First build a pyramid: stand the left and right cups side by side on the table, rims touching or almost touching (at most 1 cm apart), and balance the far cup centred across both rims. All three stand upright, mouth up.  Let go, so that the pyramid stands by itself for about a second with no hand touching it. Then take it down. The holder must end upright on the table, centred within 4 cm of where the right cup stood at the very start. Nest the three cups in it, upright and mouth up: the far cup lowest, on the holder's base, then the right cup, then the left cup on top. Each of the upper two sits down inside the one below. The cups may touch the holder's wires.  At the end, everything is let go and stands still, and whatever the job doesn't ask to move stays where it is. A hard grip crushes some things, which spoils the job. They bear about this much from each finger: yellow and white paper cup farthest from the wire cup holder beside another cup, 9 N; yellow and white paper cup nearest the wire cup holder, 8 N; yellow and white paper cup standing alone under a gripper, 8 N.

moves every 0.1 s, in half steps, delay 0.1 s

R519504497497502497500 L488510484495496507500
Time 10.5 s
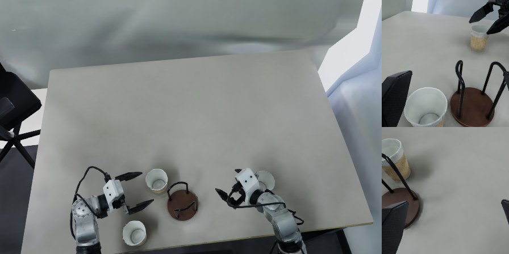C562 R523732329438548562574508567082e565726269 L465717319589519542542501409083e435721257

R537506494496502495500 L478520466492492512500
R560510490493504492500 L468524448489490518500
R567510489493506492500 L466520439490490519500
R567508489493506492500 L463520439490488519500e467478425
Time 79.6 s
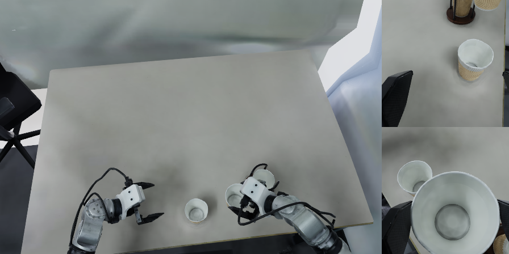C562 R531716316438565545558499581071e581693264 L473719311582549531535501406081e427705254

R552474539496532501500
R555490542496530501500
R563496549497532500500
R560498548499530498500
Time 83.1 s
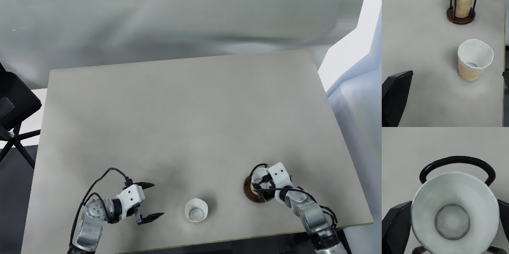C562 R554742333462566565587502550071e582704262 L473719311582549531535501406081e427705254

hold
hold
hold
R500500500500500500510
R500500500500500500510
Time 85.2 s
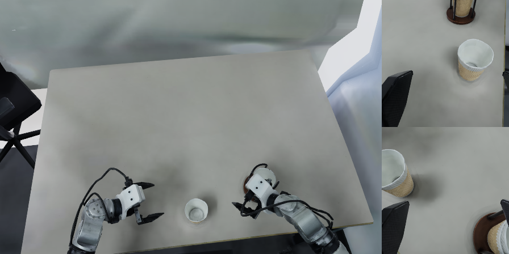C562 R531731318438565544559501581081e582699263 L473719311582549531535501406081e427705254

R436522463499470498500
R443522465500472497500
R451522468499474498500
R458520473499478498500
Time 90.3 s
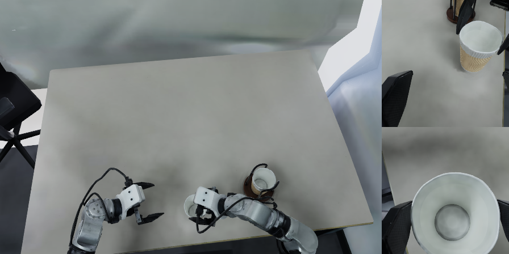C562 R497737311428566520528502596071e565708281 L473719311582549531535501406081e427705254

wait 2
R518484508500508500500
R534470515500516500500
R560446527500526500500
R576430532501534502500
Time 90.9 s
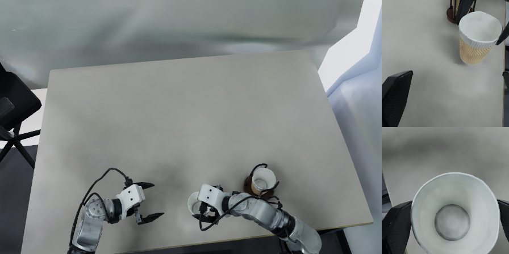C562 R503732313430566527536501593071e568705279 L473719311582549531535501406081e427705254

R591422538500540503500
R594424538497542503500
R588438538497538503500
R578456533497534503500
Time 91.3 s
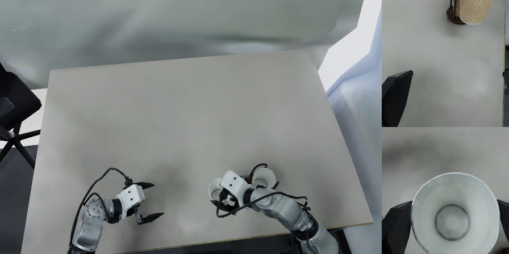C562 R520718320439566544557499582071e574698275 L473719311582549531535501406081e427705254

R574470531497532503500e525462471
R550480521497522503500e517466477
R552490524497520503500
R555498527494522502500
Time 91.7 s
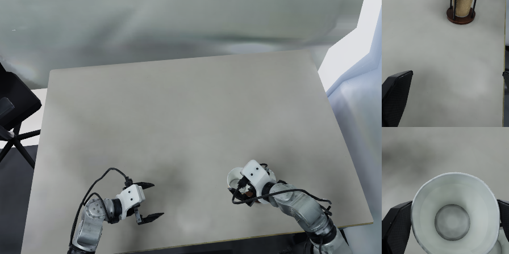C562 R530713323445565552569500573071e577692271 L473719311582549531535501406081e427705254

R577494537496530501500
R559500528496522501500
R562504529497522500500
R569506531500524500500
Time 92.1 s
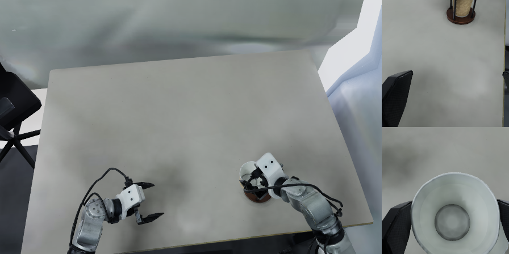C562 R540711328452566558577501563071e578690268 L473719311582549531535501406081e427705254

R580508534500528500500
R567520529497524500500
R552530524497520500500
R534548515497512500500
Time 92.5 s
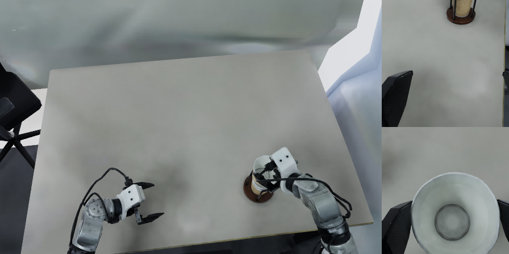C562 R551713333460566564585501552071e580691266 L473719311582549531535501406081e427705254

R521558509500506500500
R511564506
R504558505
R501548507
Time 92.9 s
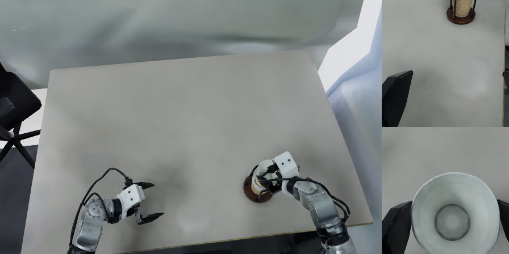C562 R554726333462567564587502550071e581695265 L473719311582549531535501406081e427705254

R500530506
R502526506
R505528503
R505530503
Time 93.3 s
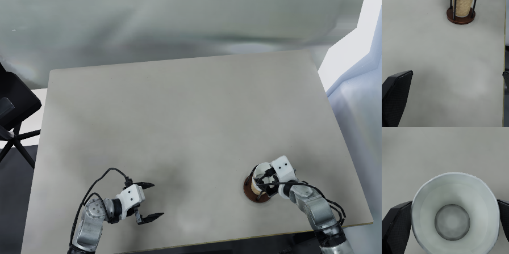C562 R553731333461566564586502550071e582698263 L473719311582549531535501406081e427705254

R504524502
R506518500
R506518500
R506520500
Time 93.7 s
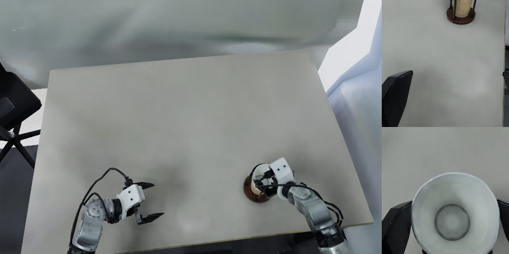C562 R553734334461565565586502550071e582699263 L473719311582549531535501406081e427705254

R504524499
R507524499
R506518500
R506512500
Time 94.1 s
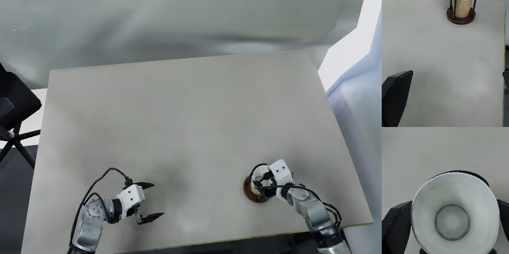C562 R553737334461565565586502550071e582700263 L473719311582549531535501406081e427705254

R506508500
R507508499
R507508499
R504506499
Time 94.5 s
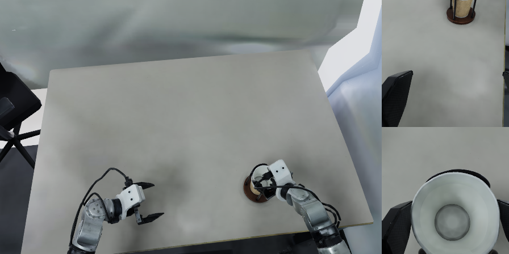C562 R553737334461565565586502550071e582701263 L473719311582549531535501406081e427705254

R504502499
hold
hold
hold
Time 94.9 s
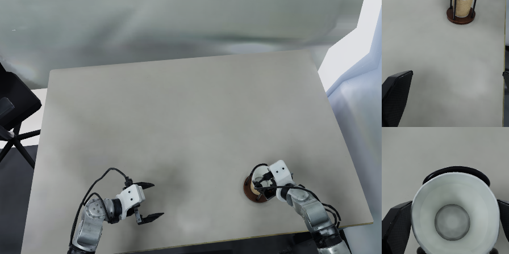C562 R553738333461566565587502550071e582701263 L473719311582549531535501406081e427705254

hold
R500500500500502500511
R500500500500500500511
R503492497500500500507
R502484493
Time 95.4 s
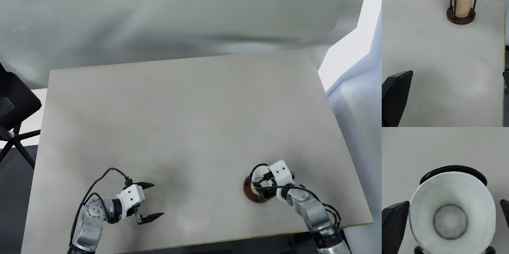C562 R554738334462566565587501549081e582700262 L473719311582549531535501406081e427705254

R505474490
R500470487
R501468486
R500466484
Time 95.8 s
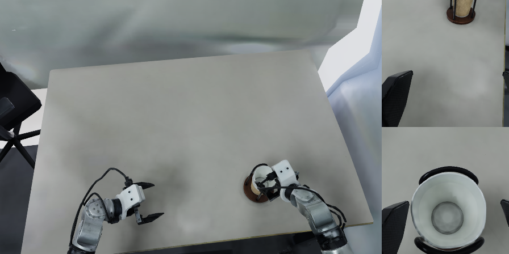C562 R556733332463566566587500549081e583697260 L473719311582549531535501406081e427705254

R509458468
R518452453
R516452452
R509450461504496505500
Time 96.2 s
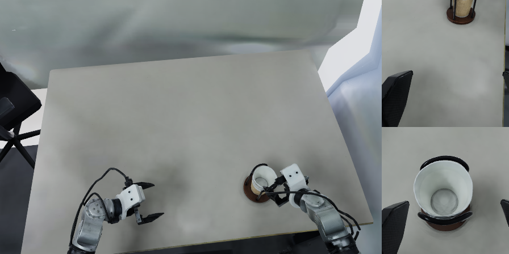C562 R562727324466569564588499547081e584688254 L473719311582549531535501406081e427705254

R496466480505496506500
R485476497507496508500
R480486507506496513500
hold
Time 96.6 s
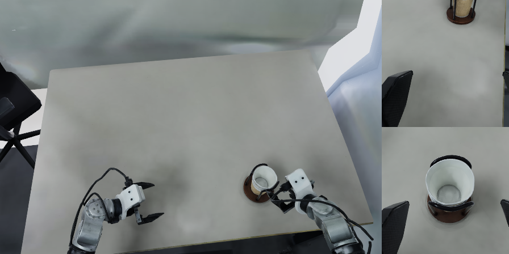C562 R561723322463566565587500550081e582678249 L473719311582549531535501406081e427705254

hold
R503498503
hold
hold
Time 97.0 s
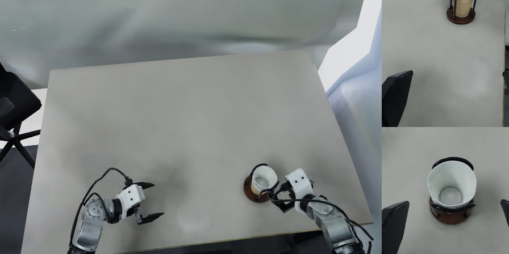C562 R560723322461566565587501550081e582678249 L473719311582549531535501406081e427705254

hold
hold
hold
hold
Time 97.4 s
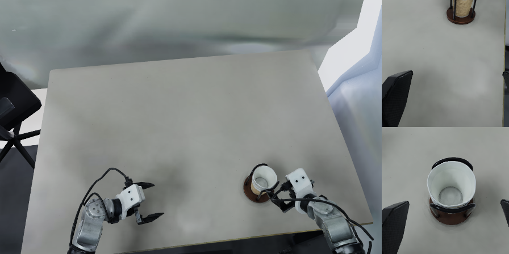C562 R560723322462566565587501550081e582679249 L473719311582549531535501406081e427705254

hold
hold
hold
hold
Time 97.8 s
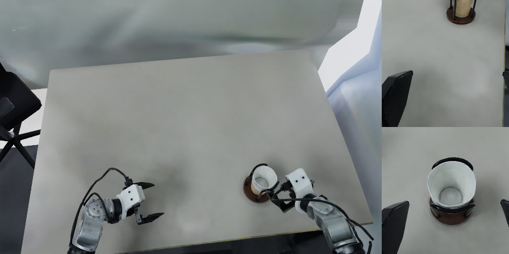C562 R560723322462566565587502550081e582679249 L473719311582549531535501406081e427705254

hold
hold
hold
hold
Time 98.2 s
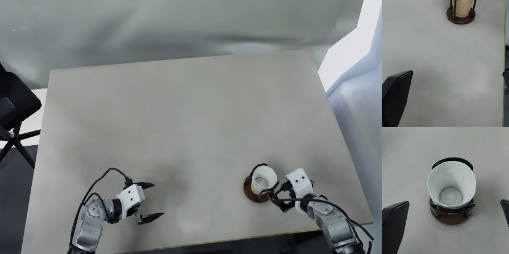C562 R560723322462566565587502550081e582679249 L473719311582549531535501406081e427705254

hold
hold
hold
hold
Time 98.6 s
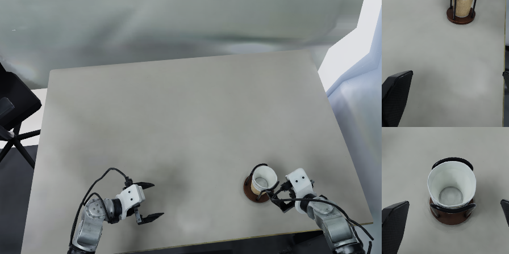C562 R560723322462566565587502550081e582679249 L473719311582549531535501406081e427705254

done
